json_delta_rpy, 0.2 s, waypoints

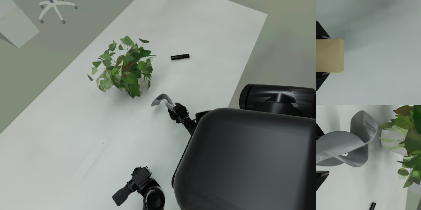R 276 -308 86, 72 -46 -52, -42 -89 21, 44. L 231 116 89, 2 0 -100, 95 -32 2, 48. Camera 183 43 954, 19 -34 -92, -87 -50 0

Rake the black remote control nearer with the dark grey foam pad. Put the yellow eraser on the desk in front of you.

{"right": {"position": {"x": -15.3, "y": -64.0, "z": 7.7}, "rotation": {"roll": 1.5, "pitch": 2.5, "yaw": -5.5}, "grip": 0.00}, "left": {"position": {"x": -57.2, "y": -1.0, "z": -33.1}, "rotation": {"roll": -0.1, "pitch": 1.2, "yaw": -0.3}, "grip": 0.02}}
